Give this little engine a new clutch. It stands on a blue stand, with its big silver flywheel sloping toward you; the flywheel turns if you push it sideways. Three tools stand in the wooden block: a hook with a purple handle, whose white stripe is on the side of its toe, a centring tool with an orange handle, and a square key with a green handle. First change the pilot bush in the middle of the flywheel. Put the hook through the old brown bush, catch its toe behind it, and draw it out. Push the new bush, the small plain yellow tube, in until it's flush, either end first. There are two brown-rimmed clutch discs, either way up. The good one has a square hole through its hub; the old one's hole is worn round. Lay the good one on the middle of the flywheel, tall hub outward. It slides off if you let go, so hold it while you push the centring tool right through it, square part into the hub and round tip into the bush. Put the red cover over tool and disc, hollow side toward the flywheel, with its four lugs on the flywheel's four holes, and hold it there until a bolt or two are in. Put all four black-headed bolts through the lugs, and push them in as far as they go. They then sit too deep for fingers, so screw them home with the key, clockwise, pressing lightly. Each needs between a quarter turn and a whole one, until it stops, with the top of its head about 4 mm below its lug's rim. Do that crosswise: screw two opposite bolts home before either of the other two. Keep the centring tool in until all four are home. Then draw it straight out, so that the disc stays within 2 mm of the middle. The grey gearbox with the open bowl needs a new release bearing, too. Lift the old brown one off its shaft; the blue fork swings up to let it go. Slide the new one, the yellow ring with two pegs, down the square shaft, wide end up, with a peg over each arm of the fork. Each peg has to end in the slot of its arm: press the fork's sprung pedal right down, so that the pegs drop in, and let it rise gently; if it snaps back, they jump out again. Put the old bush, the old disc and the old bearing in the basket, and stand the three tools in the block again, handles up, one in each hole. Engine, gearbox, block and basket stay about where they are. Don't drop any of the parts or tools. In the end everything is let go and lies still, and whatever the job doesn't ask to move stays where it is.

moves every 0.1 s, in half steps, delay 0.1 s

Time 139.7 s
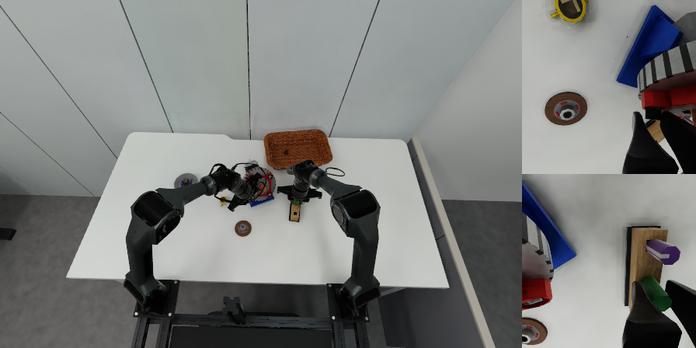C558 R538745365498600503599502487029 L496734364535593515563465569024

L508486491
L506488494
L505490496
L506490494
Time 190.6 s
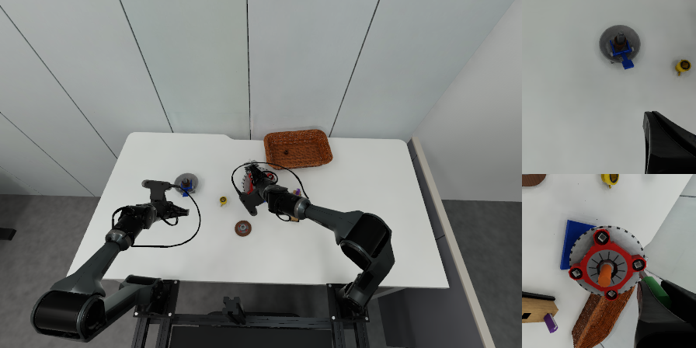C558 R502712372474574563431440542018 L426716347505588548599499490000

R506486485536410415490
R504498498525438441490
R498510508515466470490
R496514511505488491490
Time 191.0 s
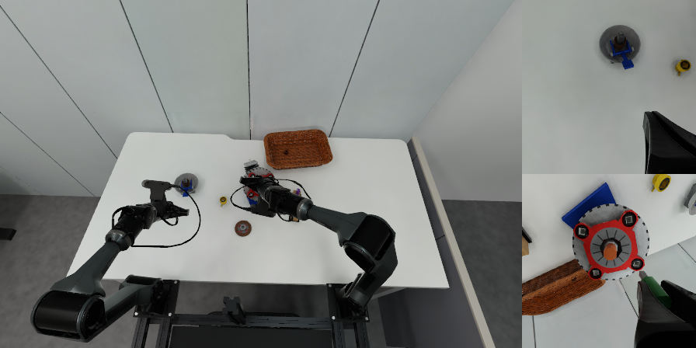C558 R502710372476573564406466502018 L426716347505588548599499490000

R496516511
R498514511
R498510511
R499504506
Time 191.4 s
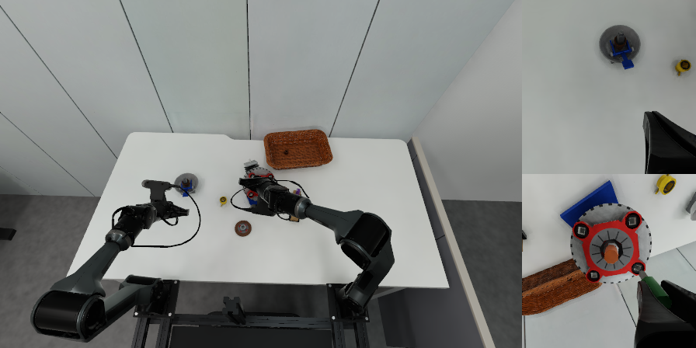C558 R501713374475573563405468501018 L426716347505588548599499490000

R500502504
hold
hold
R500504507494518518490
R500506512486538536490
